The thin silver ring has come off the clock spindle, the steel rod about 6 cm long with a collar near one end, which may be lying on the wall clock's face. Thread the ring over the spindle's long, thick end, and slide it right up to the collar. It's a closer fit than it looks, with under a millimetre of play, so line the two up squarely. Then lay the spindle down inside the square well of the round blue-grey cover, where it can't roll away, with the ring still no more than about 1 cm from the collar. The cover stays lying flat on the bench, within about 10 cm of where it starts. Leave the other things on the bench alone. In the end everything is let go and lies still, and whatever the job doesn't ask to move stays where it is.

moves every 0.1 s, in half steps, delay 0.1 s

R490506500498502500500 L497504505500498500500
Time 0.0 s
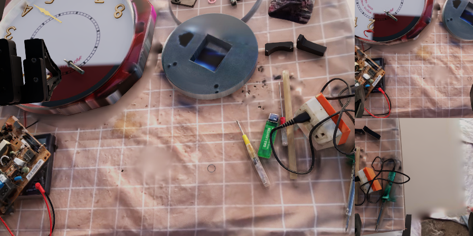C562 R573597315498590543600501501098 L437595318501588547600499499098

R482512498498504502500 L496510511498496500500
R458526497493508503493 L489522524496488497494
R440536494491516504493 L484536538493482496494
R453522492495516503495 L485532532495484497500
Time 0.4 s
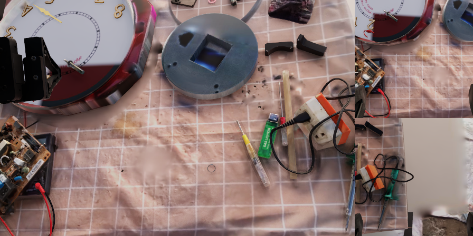C562 R568601315498592540600502501094 L437596320501588547600498501094

R455522492497522504491 L482532537495480497492
R455522492498526502492 L481532541495478497492
R437532491493526503500 L478538548495474497495
R432538492491528504492 L476548554493472496491
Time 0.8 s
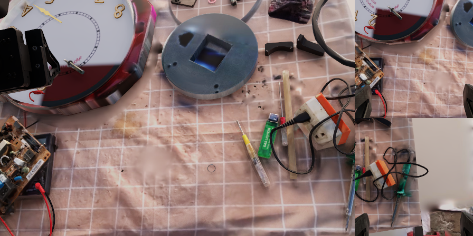C562 R558606314498594535600503497084 L434601325499590543599496510085

R436540495491532504492 L474548554493470496491
R437546497489532502495 L474548556492470498500
R459534500494526501500 L480532539496476499500
R459534500494528501491 L481530541496476499492
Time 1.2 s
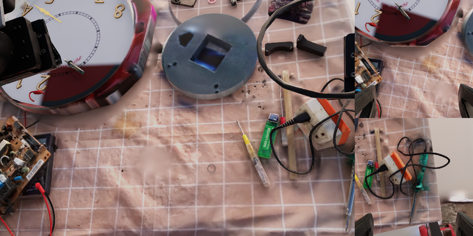C562 R544613313499596529599504489076 L430611334496593536597495524076

R453534498493528503492 L479528543496476499492
R438544495489528502500 L477538552494472499495
R456536497490522500500 L481528541496478499500
R458536497492524500492 L481526541496476499492
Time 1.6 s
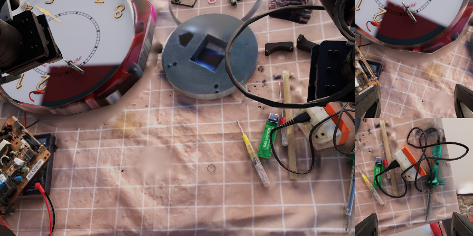C562 R536618313500597525598505481068 L428616340494595532594495533068

R454536496492524500492 L479522543498476500492
R438544493490524500495 L474530554496472499495
R454536494490520500500 L480528539496478499500
R454536494490522500491 L480532539494476499491
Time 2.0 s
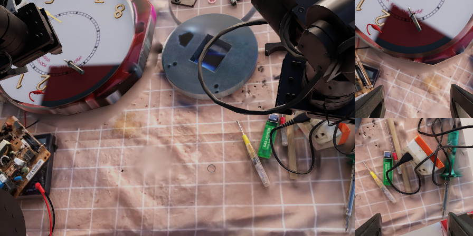C562 R526625312501598520596504473060 L425623348492596528590495544060

R450534494491524502492 L478530538494474499492
R434542492489524502495 L473534550494472499495
R448530495491518502500 L479530532492478498500
R446526497491520504492 L479534530492476498492
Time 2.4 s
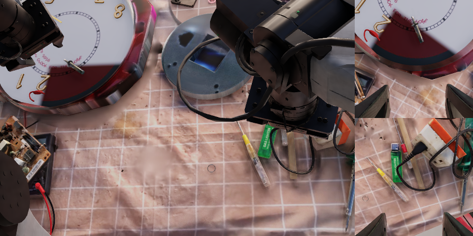C562 R517633311503599514594502465051 L423628355491597524585495553052

R439522497493522505492 L479534532492474498493
R425530497491522506500 L473540541490472500500
R442524494491518504500 L479536524488478499500
R446528495491520504494 L478544518486476499495
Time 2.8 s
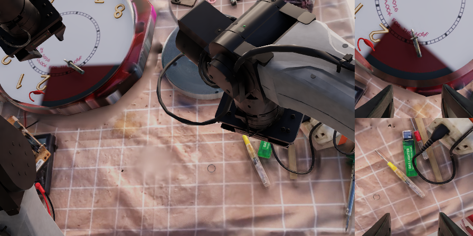C562 R508638311502599510591502458044 L420634363490597522579495561045

R444530496491522504494 L476544515486474497495
R431536496489522506500 L472546527486470497500
R428550493487520503500 L470560526484470497500
R434552492489520504500 L470564516482472498500
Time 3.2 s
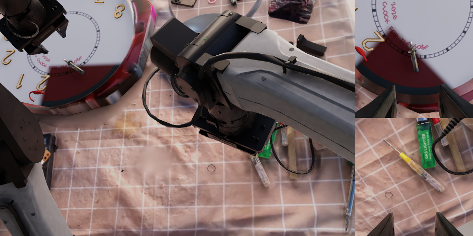C562 R499645311501600505587501451038 L418640369490598518572495569041

R442546492491518504500 L472558506484476499500
R458530495493514503500 L478540499486482499500
R465522499495512503500 L480530496490486500500
R471520500498510502500 L480526496489488502500
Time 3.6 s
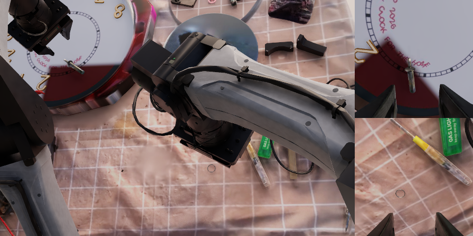C562 R492652310500600501584501446038 L415647373490599514566496575041

R474522497496508501500 L483530494489488502500
R479522494496506499500 L483530494489490502500
R481518494496504499500 L484530490487490501500
R485514495 L484524490489492502500
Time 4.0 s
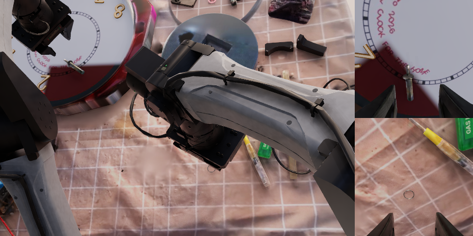C562 R489655310499600501583501444038 L415650374490599513564497577041

R487514495 L484520490491492502500
R487514495 L484522487489494502500
R489516496 L482524488489494502500
R491512494 L484524488489494502500
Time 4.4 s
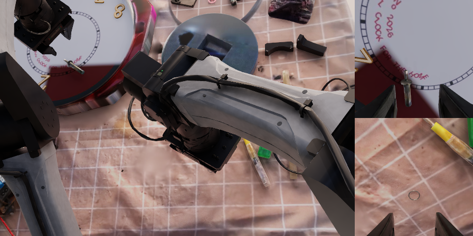C562 R487658310498600501582502443038 L414651376490599513563497578041

R493506494 L484522487489494502500
R495502495 L487516483491496502500
R497500493 L487512485491496502500
R497500493 L487512483491496502500
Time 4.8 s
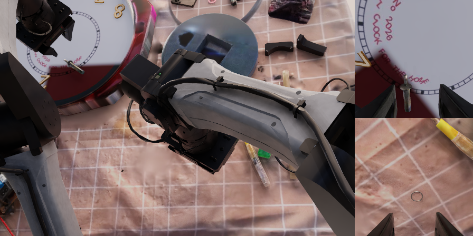C562 R486659310498600501582502443038 L414653376490599512563497578041

R499500494 L487510483491496502500
R501500494 L489508485494496501500
R506500493496502497500 L492508488494498501500
R505500495 L499508494
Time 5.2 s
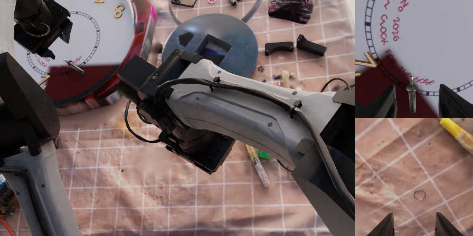C562 R485659310498600501582502443038 L412653375489599510562499579041

R505500495 L503506496
R503500496
L504496503
L501494504
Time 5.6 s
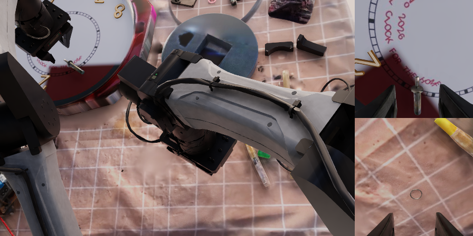C562 R486659309499600500582500442038 L412654374489599507561501579041

L501496504
hold
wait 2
R500508500 L502504500500500500491
R500516500 L502510498500500500491
